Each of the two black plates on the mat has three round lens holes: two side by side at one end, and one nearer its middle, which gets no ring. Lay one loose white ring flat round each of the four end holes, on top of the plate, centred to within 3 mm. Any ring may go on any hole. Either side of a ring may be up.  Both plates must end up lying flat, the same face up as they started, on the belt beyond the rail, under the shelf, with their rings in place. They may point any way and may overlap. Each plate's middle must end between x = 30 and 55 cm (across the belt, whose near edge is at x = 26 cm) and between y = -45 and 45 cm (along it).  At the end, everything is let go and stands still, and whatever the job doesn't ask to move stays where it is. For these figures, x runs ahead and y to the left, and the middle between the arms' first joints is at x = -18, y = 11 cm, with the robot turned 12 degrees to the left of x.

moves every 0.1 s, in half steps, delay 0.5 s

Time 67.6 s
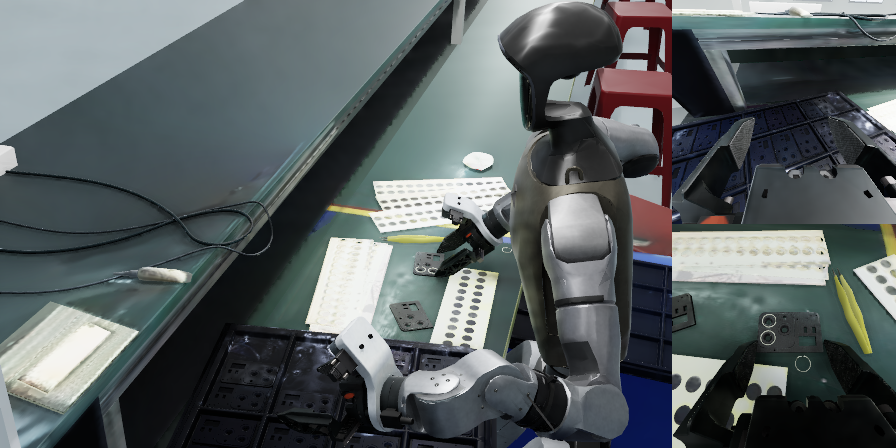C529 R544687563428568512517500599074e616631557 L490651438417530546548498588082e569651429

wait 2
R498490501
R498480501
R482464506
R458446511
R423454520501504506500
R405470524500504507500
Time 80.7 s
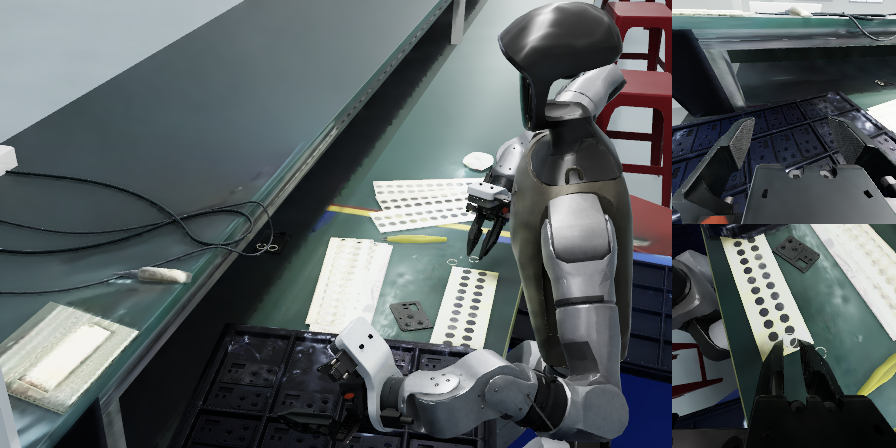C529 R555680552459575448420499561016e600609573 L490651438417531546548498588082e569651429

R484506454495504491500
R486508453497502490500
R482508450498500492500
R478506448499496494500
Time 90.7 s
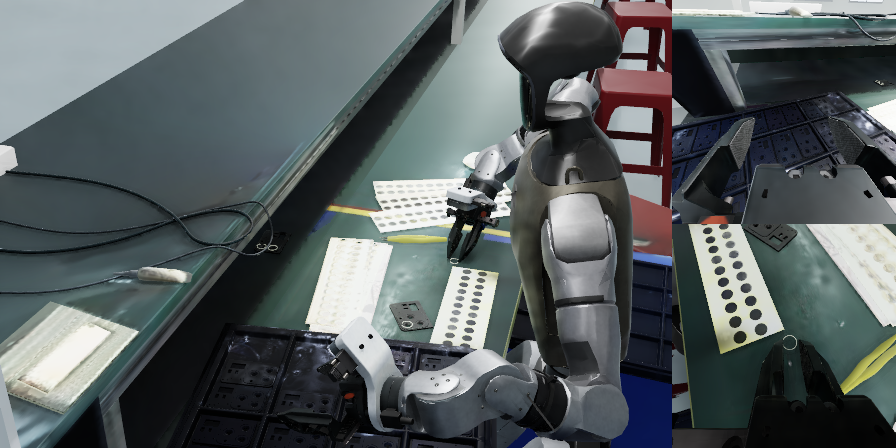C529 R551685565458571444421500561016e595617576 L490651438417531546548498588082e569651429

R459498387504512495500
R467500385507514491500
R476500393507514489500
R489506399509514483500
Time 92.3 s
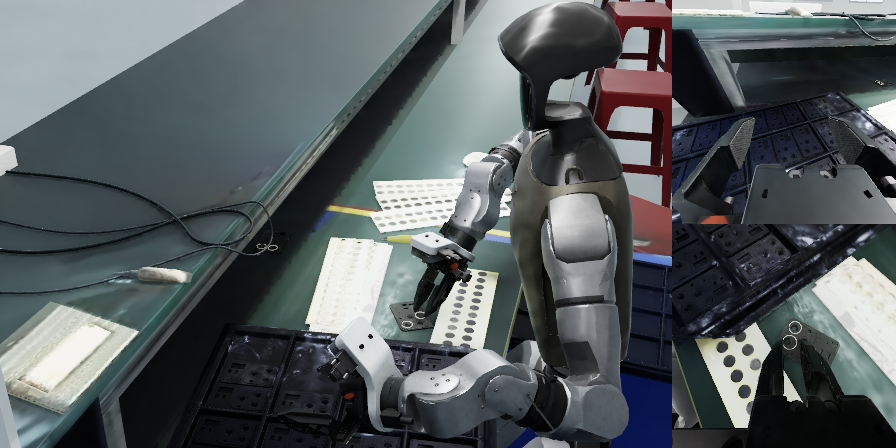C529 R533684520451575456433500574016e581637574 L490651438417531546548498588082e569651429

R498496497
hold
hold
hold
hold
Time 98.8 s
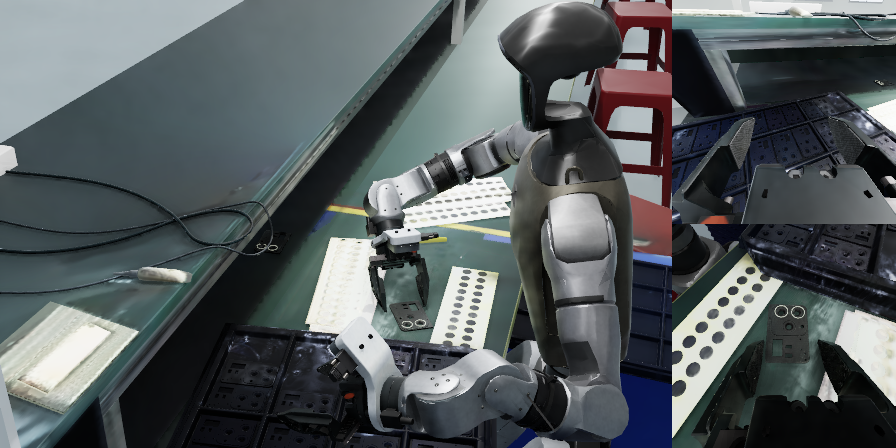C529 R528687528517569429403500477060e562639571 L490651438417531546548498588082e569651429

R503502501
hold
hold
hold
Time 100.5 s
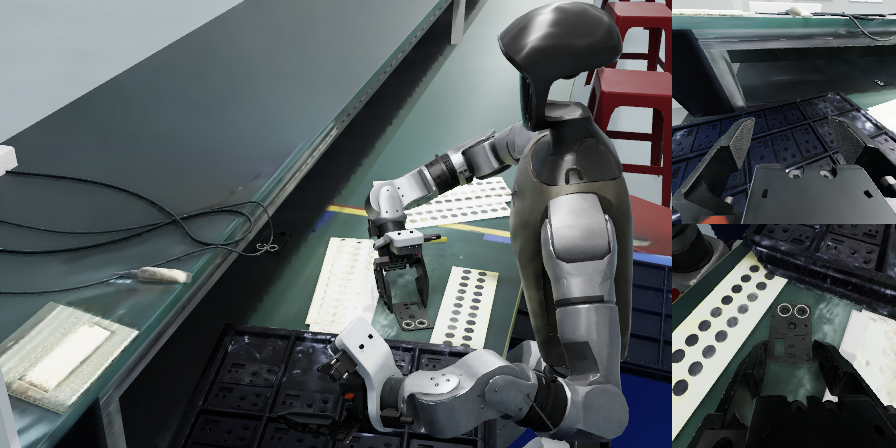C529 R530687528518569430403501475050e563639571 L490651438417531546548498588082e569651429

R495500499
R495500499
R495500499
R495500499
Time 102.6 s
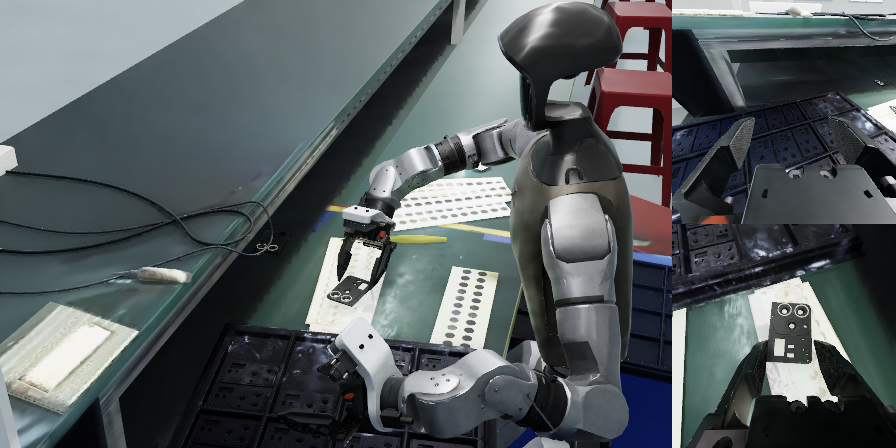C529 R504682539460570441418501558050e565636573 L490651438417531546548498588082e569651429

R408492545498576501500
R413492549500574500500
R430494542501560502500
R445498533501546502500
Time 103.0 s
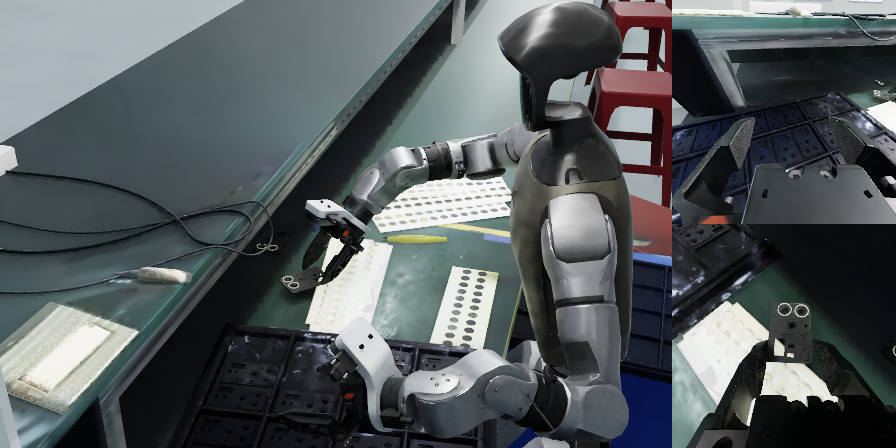C529 R487682546437570467454500589050e558640568 L490651438417531546548498588082e569651429

R461500525501532502500
R470498516502524503500
R479500508502516503500
R483496499501510506500
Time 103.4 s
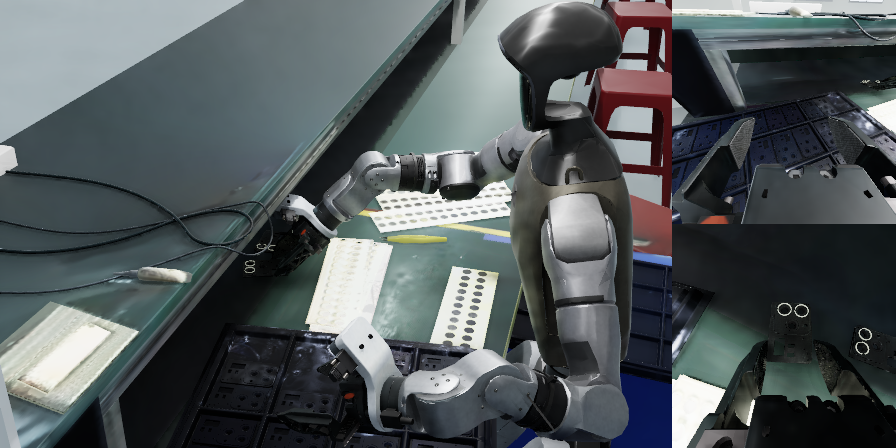C529 R472682553429570496495501600050e548642559 L490651438417531546548498588082e569651429

R485492498501504506500
R484490493500500507500
R487496494501498506500
R485494490501496506500
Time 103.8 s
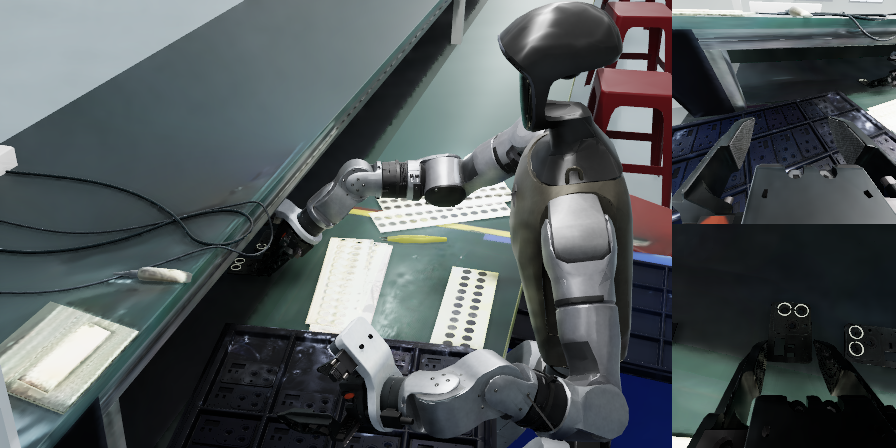C529 R469686557431572508513501599050e543642554 L490651438417531546548498588082e569651429

R487494489501494506500
R488494488500496504500
R488494488
R491496489
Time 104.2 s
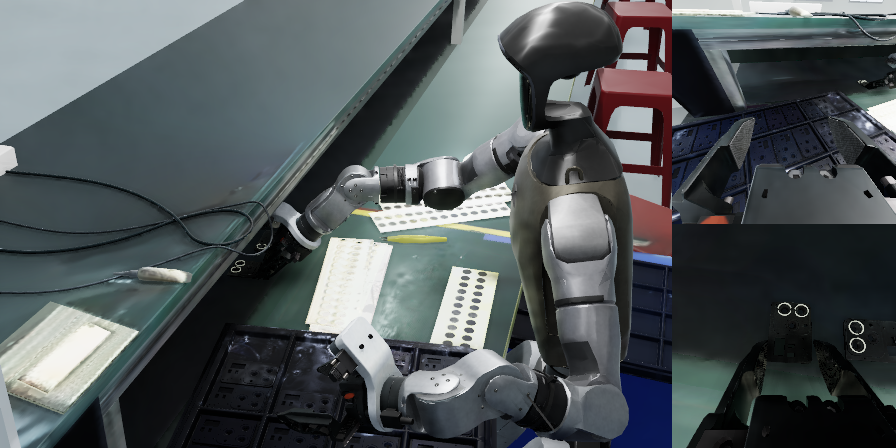C529 R468687558431572511517501599050e543642552 L490651438417531546548498588082e569651429

R493496488
R495496487
R495496487
R495496487
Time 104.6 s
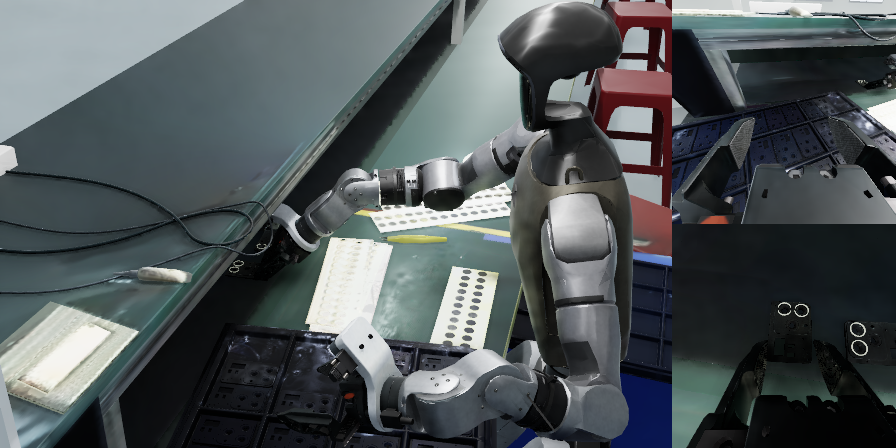C529 R467688558430570511517501599050e543642552 L490651438417531546548498588082e569651429

R495496487
R495496487
R497496490
R495496491
R496496493
R498496497
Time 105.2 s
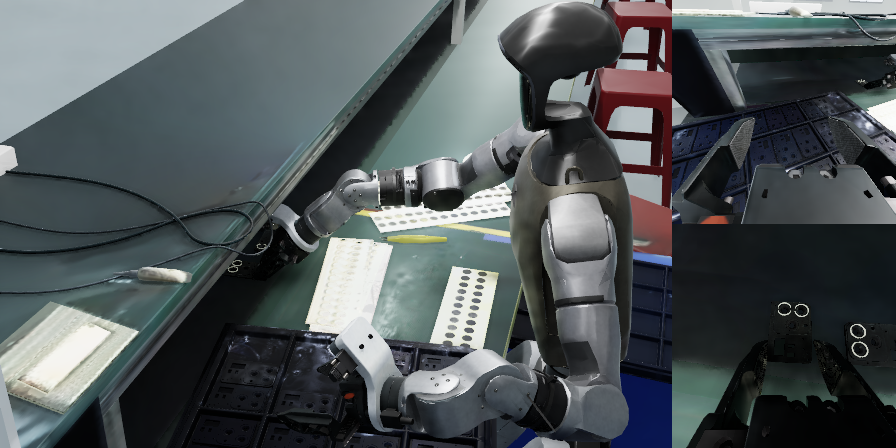C529 R467688558429570512517501599050e542642552 L490651438417531546548498588082e569651429

R498496501
R497496499
R497496502
R498496504
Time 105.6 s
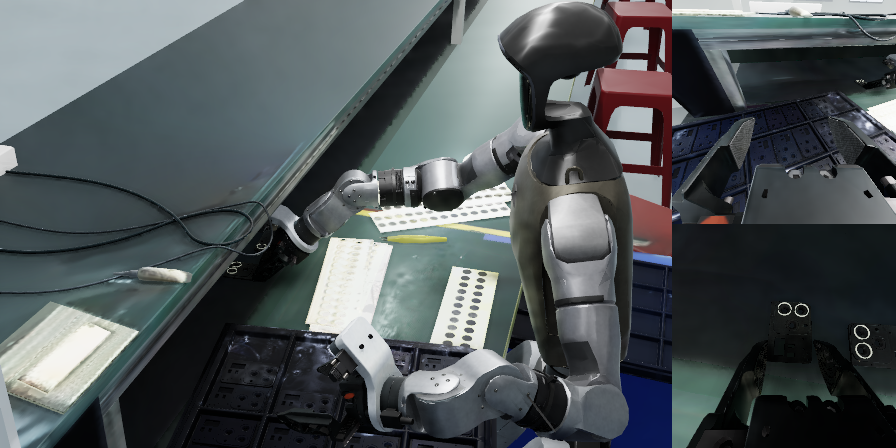C529 R467688556429570510515501599050e542642551 L490651438417531546548498588082e569651429

R498496504
hold
hold
hold
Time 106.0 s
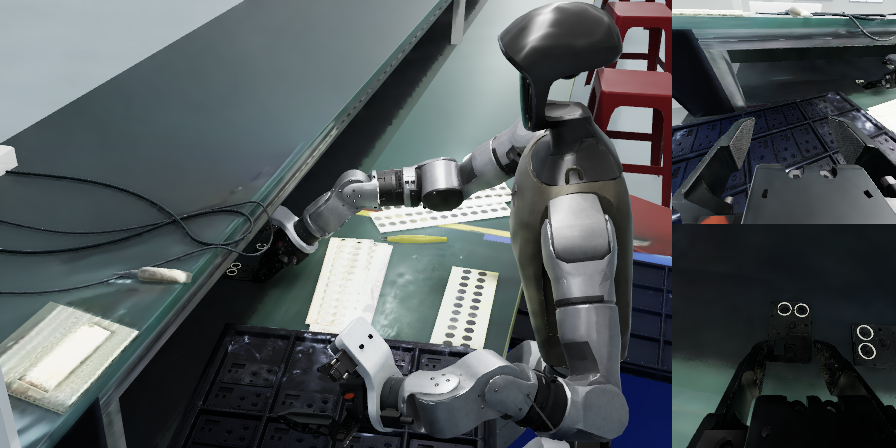C529 R467687556429570510515501599050e542642551 L490651438417531546548498588082e569651429

R498494501500500500516
R498490501500500500516
R497480502502500499510
R491468501
R496470500
R502478499
R513484495
R524490493
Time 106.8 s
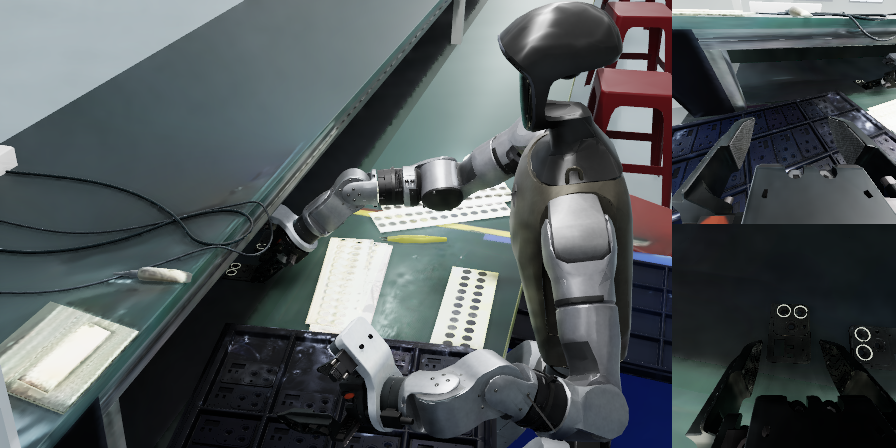C529 R466686557429570510515500599065e542641552 L490651438417531546548498588082e569651429

R538492486
R545490482
R557490478
R560488476
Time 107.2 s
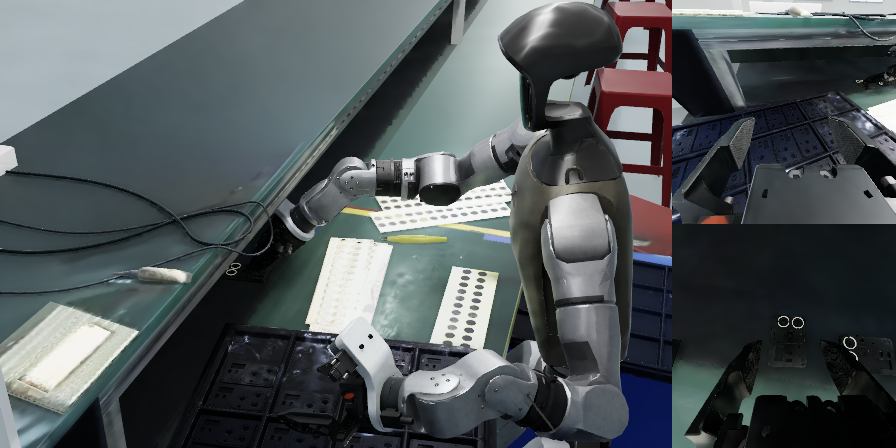C529 R466681557429569511515499599065e542641553 L490651438417531546548498588082e569651429

R561488478
R558488477
R551492477
R544496481
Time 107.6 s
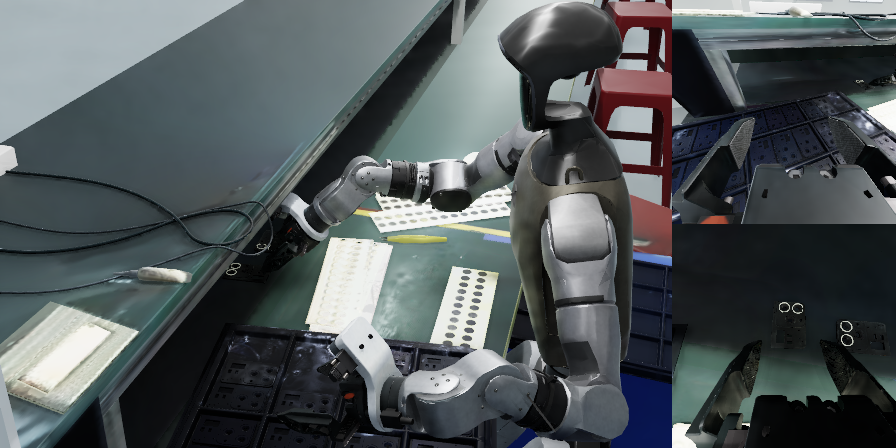C529 R474681554430570511515499599065e548646555 L490651438417531546548498588082e569651429

R532500488
R524504493
R514506496
R510508497
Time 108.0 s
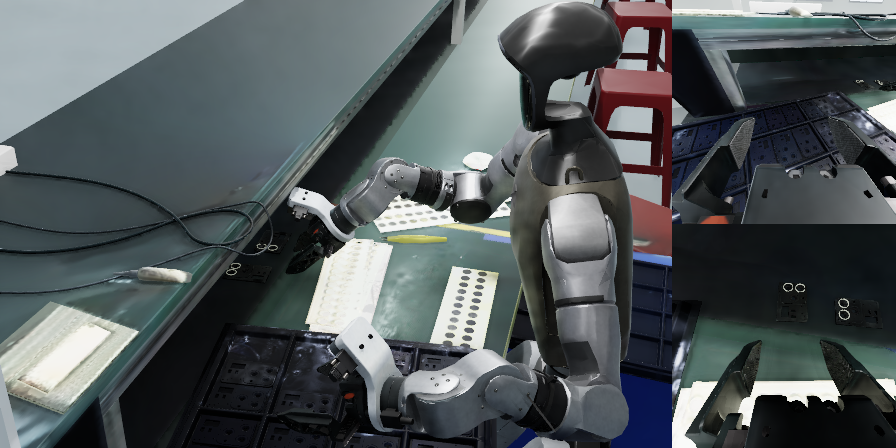C529 R484679551429570511515499599065e556651556 L490651438417531546548498588082e569651429

R508508498
R509508499
R507508500
R507508500
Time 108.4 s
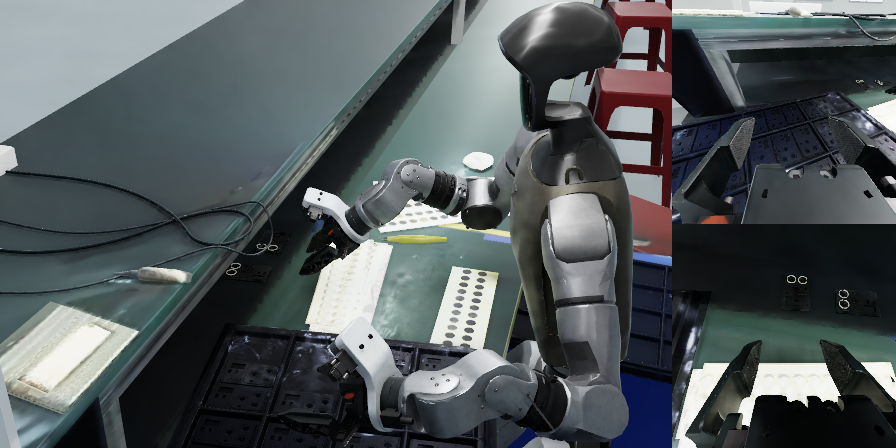C529 R487678549428569511515499599065e560653556 L490651438417531546548498588082e569651429

R504506500
R504504500
hold
hold
hold
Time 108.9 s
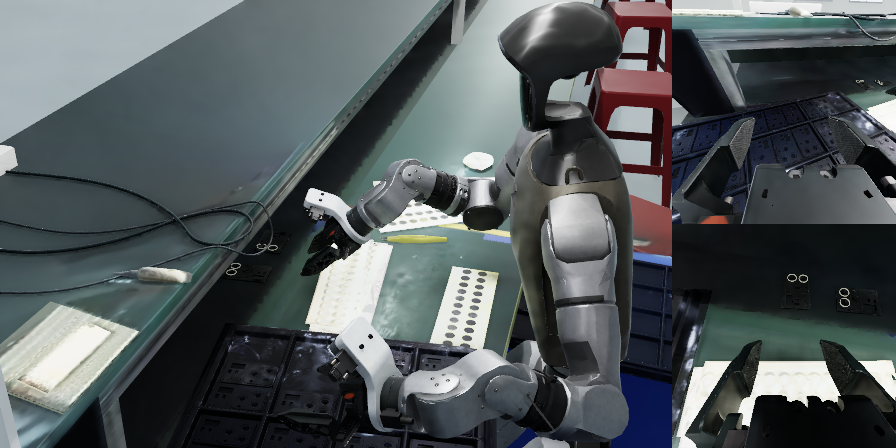C529 R488679549429569511515500599065e560653556 L490651438417531546548498588082e569651429

hold
hold
hold
hold
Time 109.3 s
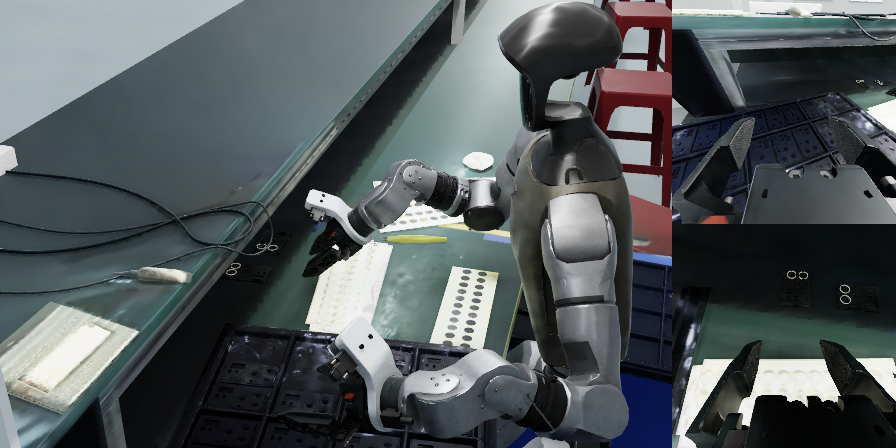C529 R488679549429570511515500599065e560654556 L490651438417531546548498588082e569651429

hold
hold
hold
hold
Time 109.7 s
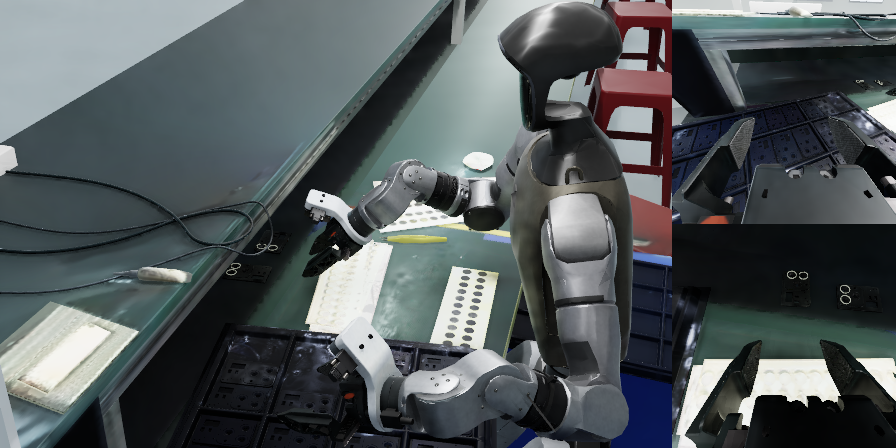C529 R488679549429570511515500599065e560654556 L490651438417531546548498588082e569651429

hold
hold
hold
hold
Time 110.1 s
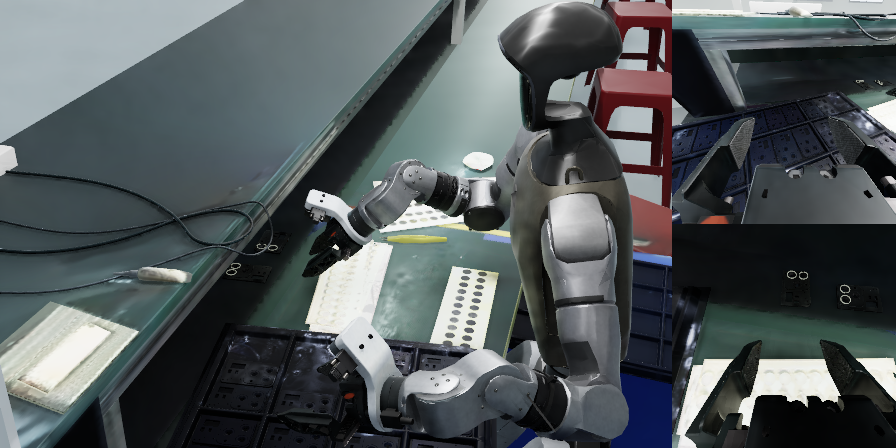C529 R488679549429570511515500599065e560654556 L490651438417531546548498588082e569651429

done
